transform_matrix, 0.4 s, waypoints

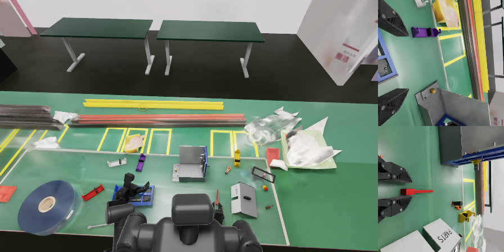R 279 -192 16, 87 -9 -49, -11 -99 0, 30. L 367 323 189, 75 -24 -61, -30 -95 1, 104. Camera -105 0 1324, 64 2 -77, 4 -100 1
right matrix: 0.486 -0.108 0.867 0.279 -0.053 -0.994 -0.094 -0.192 0.872 0.000 -0.489 0.016; gripper: 0.030
left matrix: 0.585 -0.297 0.755 0.367 -0.174 -0.955 -0.241 0.323 0.792 0.010 -0.610 0.189; gripper: 0.104

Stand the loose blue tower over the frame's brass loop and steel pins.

right matrix: 0.489 -0.108 0.866 0.278 -0.052 -0.994 -0.095 -0.190 0.871 0.001 -0.491 0.051; gripper: 0.000
left matrix: 0.583 -0.477 0.658 0.366 -0.391 -0.874 -0.288 0.323 0.712 -0.089 -0.696 0.174; gripper: 0.042
